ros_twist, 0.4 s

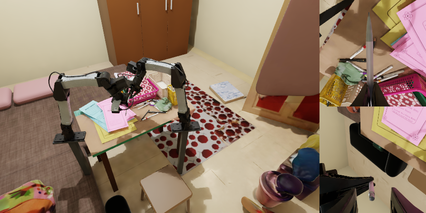R 97 -26 241, -53 53 -66, 37 -55 -75, 37. L 36 -3 212, 19 -36 -91, 38 88 -27, 6. Camera -866 -114 951, 76 -9 -65, -12 -99 0

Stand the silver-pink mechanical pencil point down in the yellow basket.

right_twist: {linear: {x: 0.000, y: 0.001, z: 0.002}, angular: {x: 0.00, y: 0.00, z: 0.00}}
right_gripper: {position: 0.032}
left_twist: {linear: {x: 0.000, y: 0.000, z: -0.002}, angular: {x: 0.01, y: 0.00, z: 0.00}}
left_gripper: {position: 0.002}
